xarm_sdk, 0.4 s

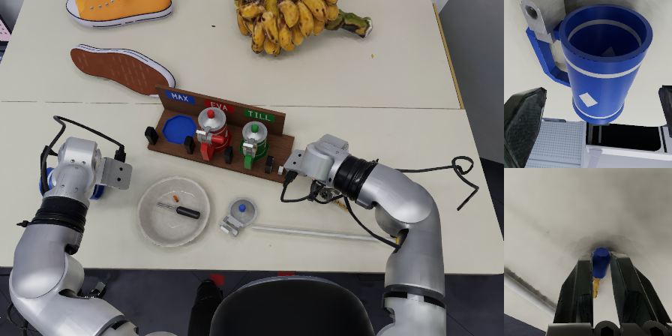R 293 -147 13, -11 -15 -98, 81 -58 0, 13. L 332 372 70, 14 46 -88, -99 10 -10, 81. Camera 79 30 678, 39 -2 -92, -5 -100 0
right.set_servo_cartesian([293.0, -146.8, 13.4, 179.8, 10.6, 54.3])
right.set_gripper_position(132)
left.set_servo_cartesian([332.1, 372.2, 70.2, -173.5, 27.7, -92.8])
left.set_gripper_position(842)

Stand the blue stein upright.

right.set_servo_cartesian([292.2, -145.6, 25.1, 180.0, 10.0, 54.3])
right.set_gripper_position(0)
left.set_servo_cartesian([332.2, 379.4, 64.2, -173.5, 28.0, -92.5])
left.set_gripper_position(850)
